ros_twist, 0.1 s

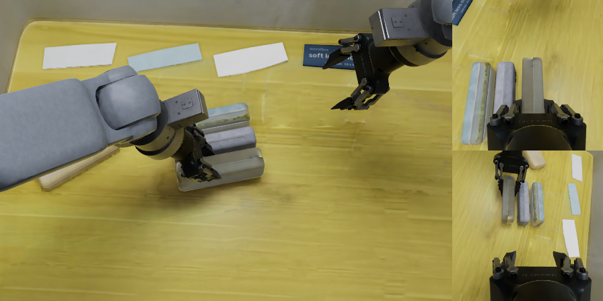R 498 -255 221, 24 36 -90, 97 -8 23, 66. L 470 -56 72, -2 -42 -91, -100 4 1, 38. Camera 96 21 1005, 39 -10 -91, -25 -97 0

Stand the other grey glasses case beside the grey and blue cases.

right_twist: {linear: {x: -0.009, y: -0.017, z: 0.008}, angular: {x: 0.11, y: 0.39, z: 0.13}}
right_gripper: {position: 0.066}
left_twist: {linear: {x: 0.003, y: 0.001, z: -0.030}, angular: {x: 0.00, y: 0.00, z: 0.00}}
left_gripper: {position: 0.000}
